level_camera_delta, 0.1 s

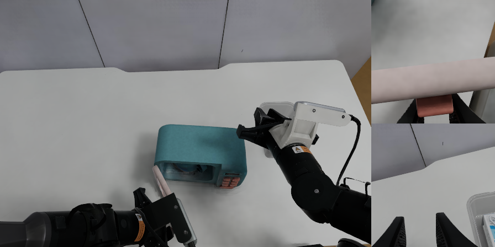R 171 488 300, -13 41 90, 97 25 3, 22. L -34 625 95, 45 88 15, 40 -4 -92, 19. Camera 720, 0 87 49, 100 0 0

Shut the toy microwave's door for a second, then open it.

R480517466493492499499 L494495495501512497498
